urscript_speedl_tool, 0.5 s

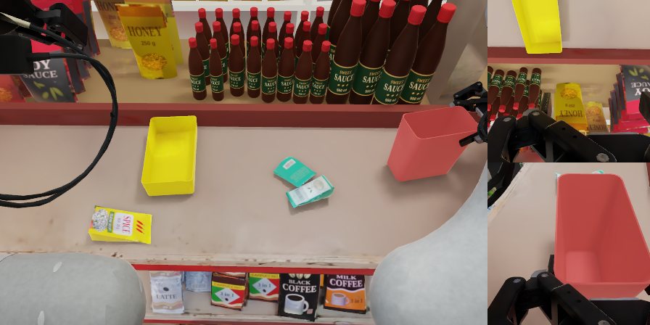R 438 589 557, -83 53 -17, -19 1 98, 76. L -286 316 458, -1 88 48, -100 -1 0, 88. Camera 716, -1 78 63, 100 2 0

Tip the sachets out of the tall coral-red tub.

speedl(in_tool([-0.006, 0.000, 0.003, 0.00, 0.00, 0.00]), a=5) # right
rq_move(149) # right
speedl(in_tool([0.000, 0.000, 0.000, 0.00, 0.00, 0.00]), a=5) # left
rq_move(0) # left
